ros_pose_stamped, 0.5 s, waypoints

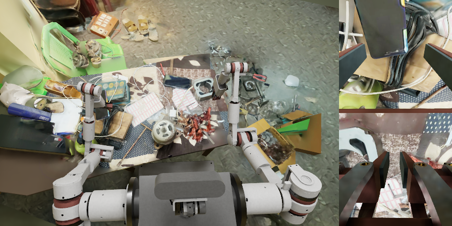R 540 -233 92, 0 1 -100, -99 -12 0, 15. L 477 415 110, 2 2 -100, 3 -100 -2, 78. Camera 41 36 1239, 34 0 -94, -4 -100 -1
right_pose: {position: {x: 0.5400, y: -0.2332, z: 0.0918}, orientation: {x: -0.747, y: 0.665, z: 0.004, w: 0.002}}
right_gripper: {position: 0.0154}
left_pose: {position: {x: 0.4771, y: 0.4145, z: 0.1102}, orientation: {x: -1.000, y: -0.015, z: -0.012, w: 0.011}}
left_gripper: {position: 0.0782}

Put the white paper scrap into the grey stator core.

right_pose: {position: {x: 0.4152, y: -0.2750, z: 0.0534}, orientation: {x: -0.709, y: 0.705, z: 0.002, w: 0.001}}
right_gripper: {position: 0.0168}
left_pose: {position: {x: 0.4768, y: 0.4145, z: 0.1100}, orientation: {x: -1.000, y: -0.015, z: -0.012, w: 0.012}}
